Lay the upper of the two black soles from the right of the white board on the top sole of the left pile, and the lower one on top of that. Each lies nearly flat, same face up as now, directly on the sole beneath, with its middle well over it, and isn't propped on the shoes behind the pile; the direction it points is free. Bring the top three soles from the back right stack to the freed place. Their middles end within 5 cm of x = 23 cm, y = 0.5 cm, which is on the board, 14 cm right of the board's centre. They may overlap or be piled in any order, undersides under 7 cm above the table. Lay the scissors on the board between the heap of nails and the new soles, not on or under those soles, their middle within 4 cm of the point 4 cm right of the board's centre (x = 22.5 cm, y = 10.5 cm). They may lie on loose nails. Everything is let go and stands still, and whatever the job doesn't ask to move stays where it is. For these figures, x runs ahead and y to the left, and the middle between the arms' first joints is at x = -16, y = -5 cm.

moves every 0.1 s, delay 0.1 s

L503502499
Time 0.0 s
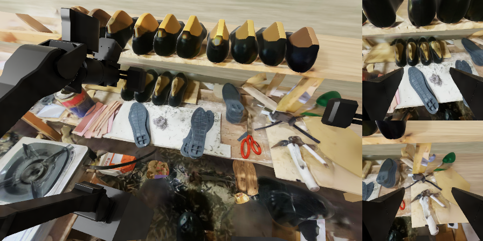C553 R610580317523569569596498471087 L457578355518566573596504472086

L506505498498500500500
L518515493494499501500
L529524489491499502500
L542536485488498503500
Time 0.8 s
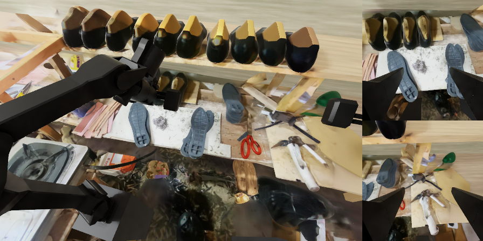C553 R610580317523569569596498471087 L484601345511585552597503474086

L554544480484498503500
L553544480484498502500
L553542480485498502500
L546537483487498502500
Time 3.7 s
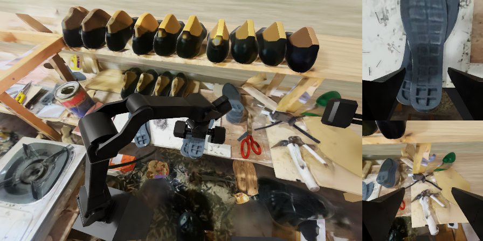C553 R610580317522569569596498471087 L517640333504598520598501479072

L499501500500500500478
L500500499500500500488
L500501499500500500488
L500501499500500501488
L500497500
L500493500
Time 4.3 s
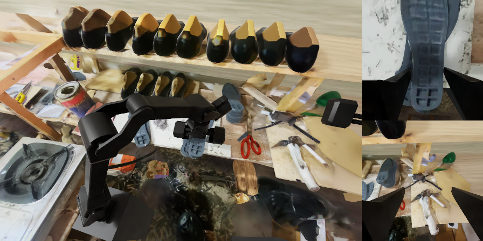C553 R610580317522569569596498471087 L517640333503598520598501479056

L500484499
L500476500
L500479501
L500487501
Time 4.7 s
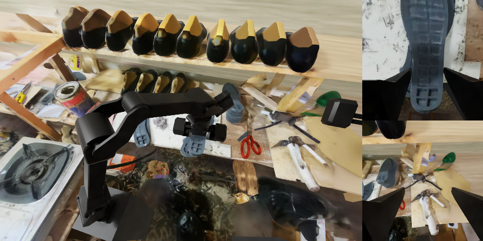C553 R610580317522569569596498471087 L517633333503598520598501479056

L500494500
L501498500
hold
hold
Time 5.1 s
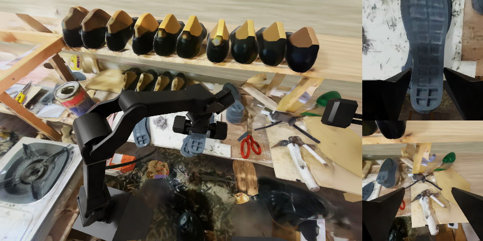C553 R610580317522569569596498471087 L517632333503598520598502479056

hold
L499497500
L498495499
L488495497500498500490
L478495494499497500490
L456498495499493500490
L441500498499491500490
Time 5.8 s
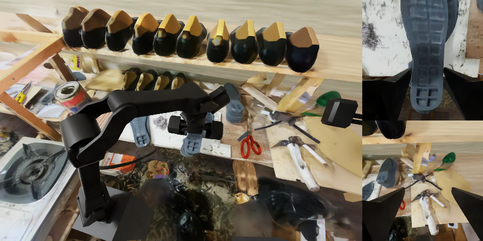C553 R610580317522569569596498471087 L508629331502598520599501483056

L431502502499489501490
L428501506499488500490
L427501509499489500490
L428501510499489500490
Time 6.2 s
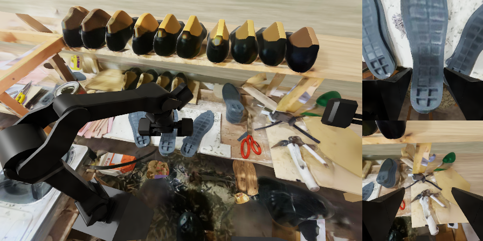C553 R610580317522569569596498471087 L479630333499598518600501500056

L435500512499490500490
L441500514499491501490
L459505515499493500490
L472509514500495500490
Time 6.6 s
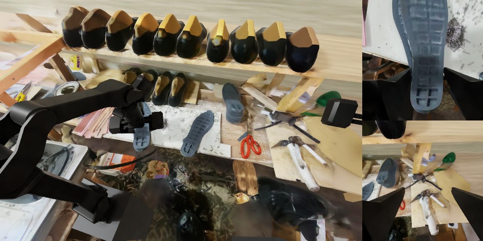C553 R610580317522569569596498471087 L458630337496599517599502512056

L488514509
L496516506
L500514502
L500510501
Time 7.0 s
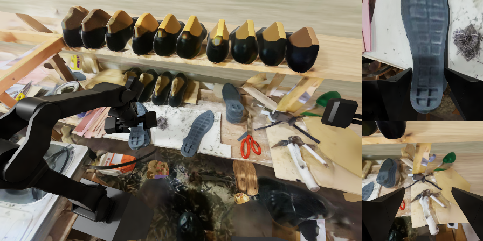C553 R610580317522569569596498471087 L453635340496599517599501515056

L500506500
L500502500
L500501500500500500522
L500501500500500500522
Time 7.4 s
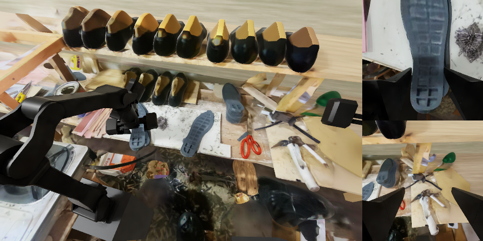C553 R610580317522569569596498471087 L453637340496599517599501515060

L500500500500500500517
hold
hold
hold
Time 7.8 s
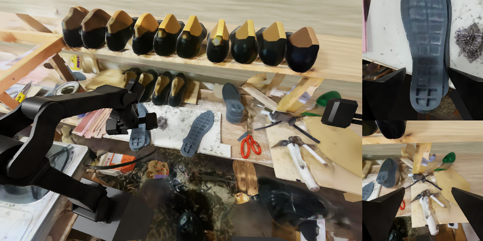C553 R610580317522569569596498471087 L453637341496598517599501515078

hold
L500496499499500500508
L500490500500500500508
L503481500500501500505
L506474500
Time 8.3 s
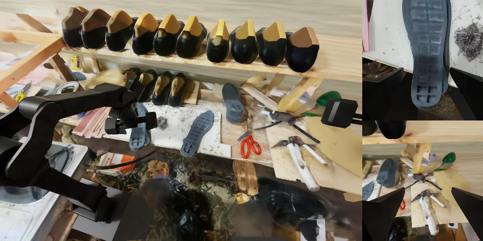C553 R610580317522569569596498471087 L453633341496599516599501515086

L522481499501506500500
L536492498501511500500
L555497497502516500500
L566499495501520500500
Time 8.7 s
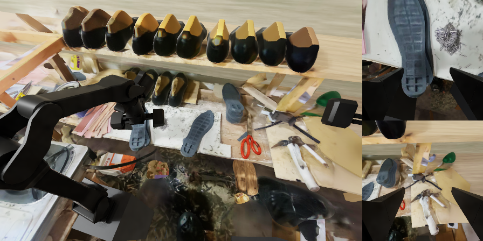C553 R610580317522569569596498471087 L466628340499598517600501501086

L572498495502522499500
L572499494502521499500
L570499495501521499500
L568501495501520500500
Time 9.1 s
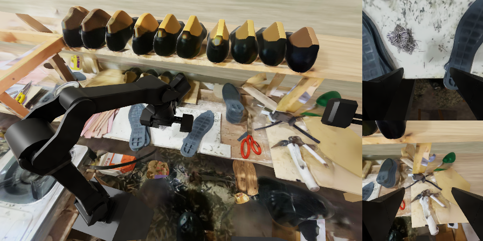C553 R610580317522569569596498471087 L491628338504598519597501475086

L553504496501516500500
L541507497501512499500
L523506499501507499500
L511502500501504500500
